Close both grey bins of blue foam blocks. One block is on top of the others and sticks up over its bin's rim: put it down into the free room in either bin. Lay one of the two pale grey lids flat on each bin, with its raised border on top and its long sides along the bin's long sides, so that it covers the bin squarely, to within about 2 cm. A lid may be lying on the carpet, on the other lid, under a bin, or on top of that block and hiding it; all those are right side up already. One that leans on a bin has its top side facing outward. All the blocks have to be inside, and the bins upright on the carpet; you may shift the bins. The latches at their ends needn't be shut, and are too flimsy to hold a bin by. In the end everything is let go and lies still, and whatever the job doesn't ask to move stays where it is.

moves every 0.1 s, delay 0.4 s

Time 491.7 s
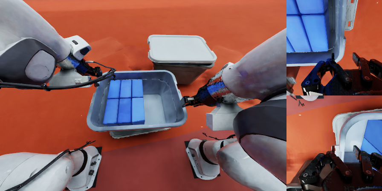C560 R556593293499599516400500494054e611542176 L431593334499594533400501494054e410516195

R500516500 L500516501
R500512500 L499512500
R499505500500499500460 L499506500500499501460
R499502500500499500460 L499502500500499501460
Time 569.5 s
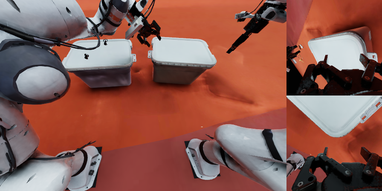C560 R646583386488599490577515562088e624519278 L521575397570572497433566534088e429535288

hold
hold
hold
hold
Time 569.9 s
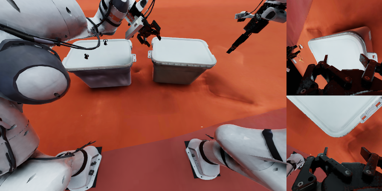C560 R646583386488599490577515562088e624519278 L521575397570572497433566534088e429535288

done
